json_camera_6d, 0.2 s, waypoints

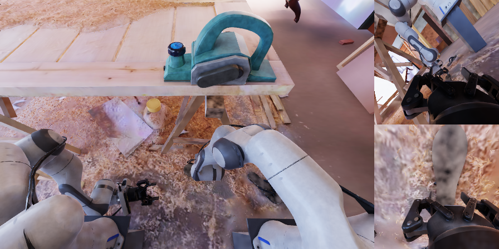R 148 340 1109, -1 56 83, 8 -83 56, 88. L -165 376 846, 99 -14 -1, 14 97 21, 88. Camera 1151, -1 -55 -84
{"right": {"position": [0.148, 0.340, 1.109], "rotation": [-0.997, -0.067, 0.036, 0.076, -0.828, 0.556], "gripper": 0.088}, "left": {"position": [-0.165, 0.376, 0.846], "rotation": [0.016, 0.207, -0.978, 0.140, 0.968, 0.207], "gripper": 0.088}}

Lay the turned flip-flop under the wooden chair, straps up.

{"right": {"position": [0.147, 0.350, 1.129], "rotation": [-0.996, -0.074, 0.051, 0.090, -0.832, 0.548], "gripper": 0.088}, "left": {"position": [-0.165, 0.376, 0.846], "rotation": [0.015, 0.207, -0.978, 0.140, 0.968, 0.207], "gripper": 0.088}}
